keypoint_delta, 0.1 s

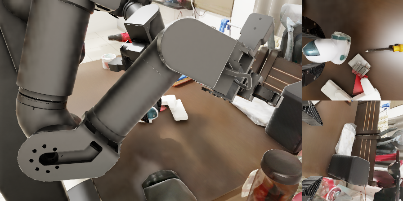R 261 325 512, 56 58 59, 72 3 -70, 105. L -4 496 639, 17 98 5, 62 -15 77, 52. Camera 598, 0 56 83, 100 1 0

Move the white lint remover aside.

L478517476473506470527493532
